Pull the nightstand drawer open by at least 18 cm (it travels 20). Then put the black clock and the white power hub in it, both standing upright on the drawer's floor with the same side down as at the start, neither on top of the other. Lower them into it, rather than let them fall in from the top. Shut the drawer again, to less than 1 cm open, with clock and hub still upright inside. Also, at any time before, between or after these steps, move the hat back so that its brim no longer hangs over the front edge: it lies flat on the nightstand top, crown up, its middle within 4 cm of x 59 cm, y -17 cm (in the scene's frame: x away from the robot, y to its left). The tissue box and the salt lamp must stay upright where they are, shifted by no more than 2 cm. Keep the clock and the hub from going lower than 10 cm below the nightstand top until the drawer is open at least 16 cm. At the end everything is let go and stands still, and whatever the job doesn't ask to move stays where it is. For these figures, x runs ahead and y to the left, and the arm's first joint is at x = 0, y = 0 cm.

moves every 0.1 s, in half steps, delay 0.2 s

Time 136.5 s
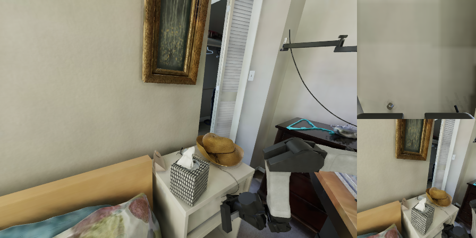C519 R564646387459541582489409540000

R489494500
R489494500
R491492499
R491492499
R492492501
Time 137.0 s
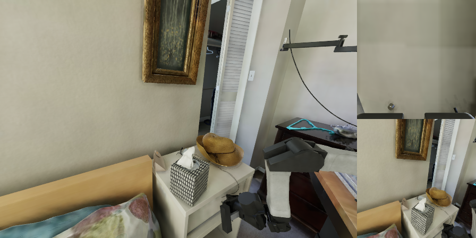C519 R564646387459541581488409540000

R492492501
R492492501
R491492499
R511488477
R528482454
R553478439
R551484446504506505500
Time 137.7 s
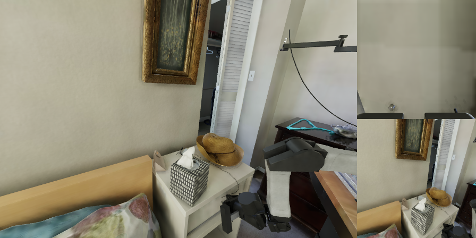C519 R564645386457543580486410541000

R567466468495514515500
R581442491485522524500
R591414506477526536500
R584406515471526544500
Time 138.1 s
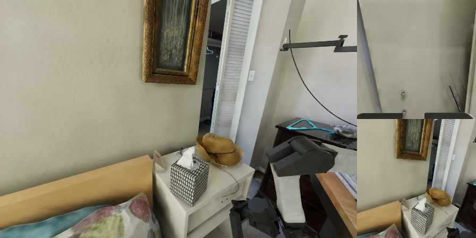C519 R570641376454546576486412545000

R577408520469524549500
R574412517465522551500
R572420519464520549500
R571426526463518547500
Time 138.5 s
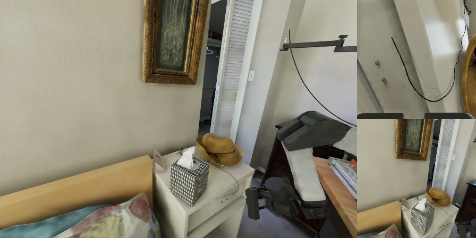C519 R582625379454550573507420559000

R563442540464516542500
R558456545466512535500
R546470539469508528500
R549488536468506518500
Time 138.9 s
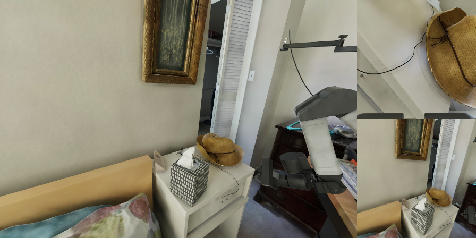C519 R592611388448550570531435569000

R550504533465504514500
R556510538462504511500
R547520524468504507500
R540518524468504507500
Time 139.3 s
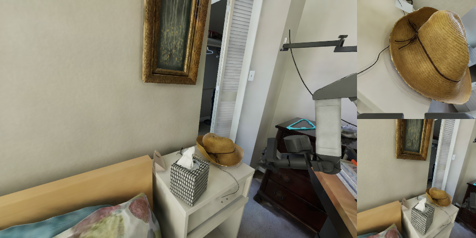C519 R598604399444550566542448575000

R541520526465504508500
R547514538462506511500
R545512533469508509500
R540514528467508509500
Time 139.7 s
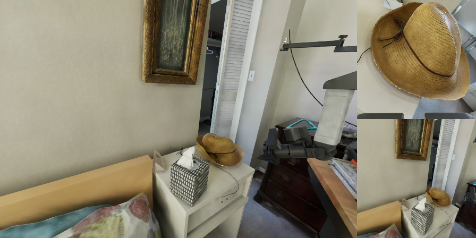C519 R602601408440552561546460579000

R536524525461506509500
R539520537458508513500
R538516529467510509500
R525518529468506507500
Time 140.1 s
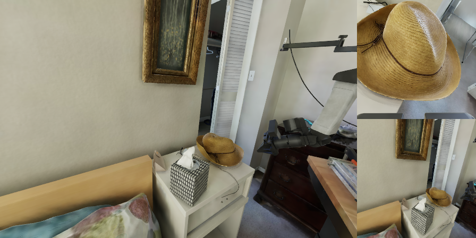C519 R607597418437553557551472582000

R512526530467502507500
R508524548465502508500
R503534558464502506500
R505556551461504503500
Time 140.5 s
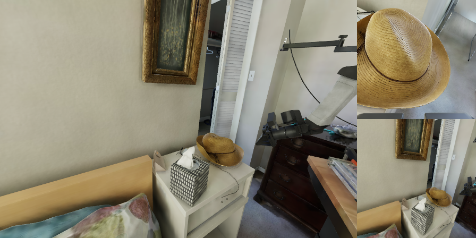C519 R607590430432551553552481583000

R495572535458502500500
R496578512460502499500
R499574509463502498500
R503570508467504497500
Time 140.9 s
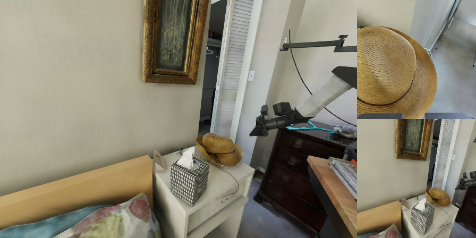C519 R605588444429551548550489586000

R505568513469506496500
R508566510473506497500
R510566505475506496500
R511568500475508496500
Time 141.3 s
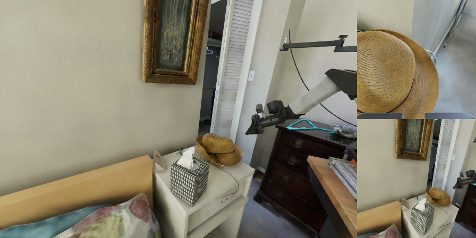C519 R602588449427552543548496588000

R512568498477508495500
R510566499479508495500
R511566500479508495500
R511564502479508495500
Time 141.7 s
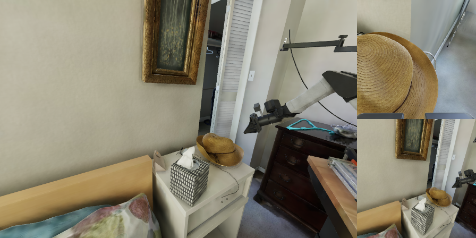C519 R601588451426553541547499588000

R512566498481508494500
R516566490481508494500
R517568488483510493500
R517568488483510493500
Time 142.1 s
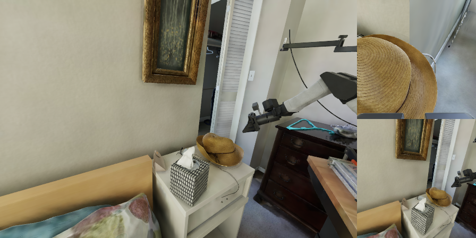C519 R600588453425553539547501588000

R518568490485510493500
R518568490485510493500
R516560490487508492500
R515538495491508493500
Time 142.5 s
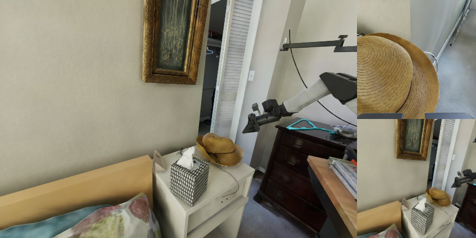C519 R601592452425555538547504588000

R511514500498506494500
R506498506
R501496504
R501494502
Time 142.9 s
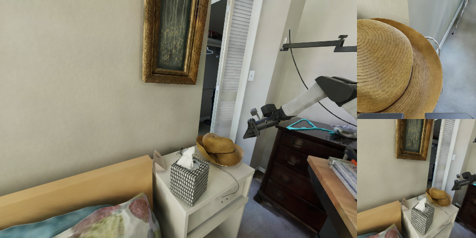C519 R603597451428559537550506586000

R499494503
R498494501
R498494501
R498494501
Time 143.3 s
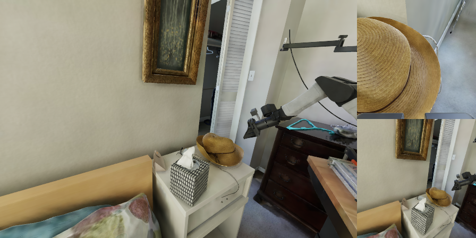C519 R603598451429559538551506586000

R498494501
R498494501
R498494501
R498494501
R474500517
R451506534
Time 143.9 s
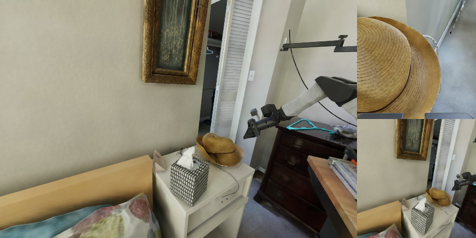C519 R603598451429559538551506586000

R439510545
R428528542
R423548529489500500500
R435558521484502497500
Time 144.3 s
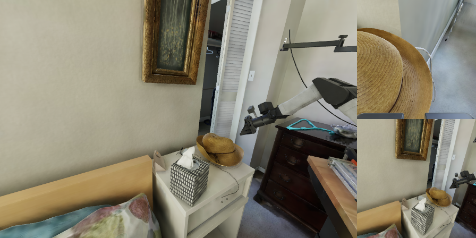C519 R596594460428555542550501586000

R437560520484502497500
R438558522483502495500
R445552519486502496500
R444548492485502495500
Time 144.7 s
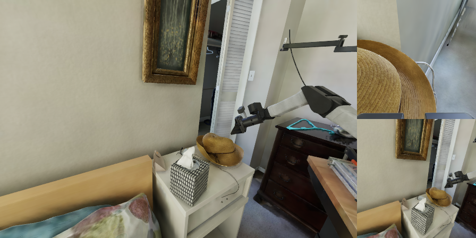C519 R585598467427555541550501587000

R445548464483502493500
R443544446485502495500
R440540438488502496500
R444538431488502496500
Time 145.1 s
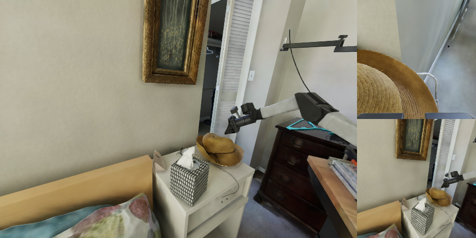C519 R576600467427556541550502587000

R447508438495504498500
R433508424491500499500
R424510416492498501500
R421514413490496501500
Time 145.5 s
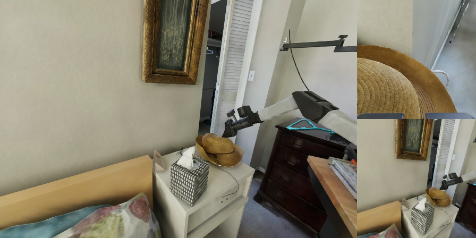C519 R572602460430557543553501585000

R428520415489496500500
R442524425487496498500
R453526432487496498500
R464528439484496497500
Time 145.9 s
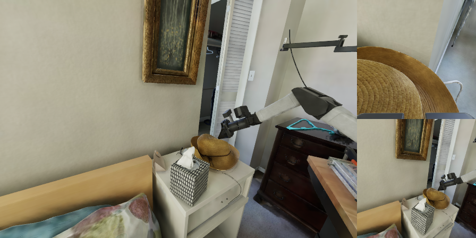C519 R562601453429555544552500585000

R472530444484498497500
R474530443484496497500
R474530443485496495500
R473530442485494495500
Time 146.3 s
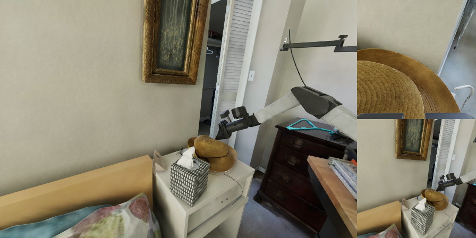C519 R559600450429555544553500585000

R473530442485494495500
R473530442483494495500
R477530447483496495500
R483532451483496495500
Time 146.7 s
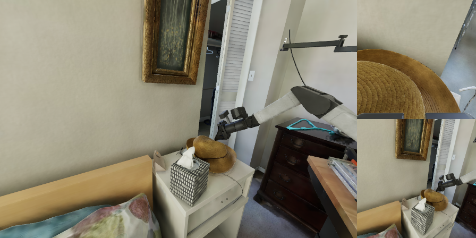C519 R556600447429555544553500585000

R486532454485496495500
R487532456485494495500
R487530458485494495500
R487530456485494495500
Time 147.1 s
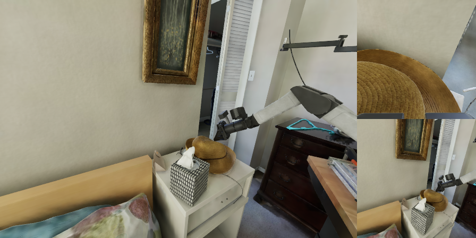C519 R556600447429554545553500585000

R490530459485494495500
R494530464485494495500
R500530470487496494500
R507530476487498494500
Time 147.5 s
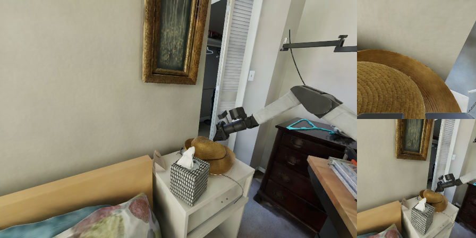C519 R553600444428555543552501585000

R508528480488498496500
R508528480490498495500
R507526483490498495500
R507526483490498495500
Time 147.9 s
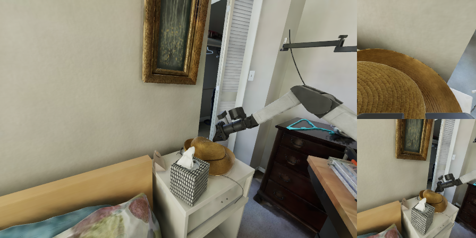C519 R553600444428555543552502585000

R505524485492498496500
R506522487492498496500
R506522487492498496500
R506522487492498496500
R506522487492498496500
R506522487494498496500
R506522487494498496500
R506522487494498496500
R507522489494498496500
R507522489494498496500
R507522489494498496500
R527510499494498496500
R547498507494498496500
R571476498494500496500
R591454494
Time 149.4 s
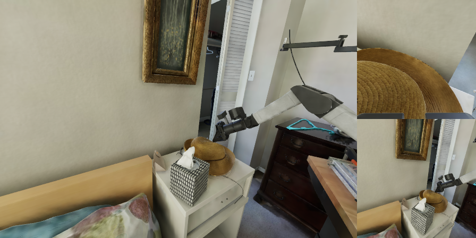C519 R554600442427556539550504586000

R603426485503504497500
R596388496516504503500
R554372534531502510514
R511360581548504517508
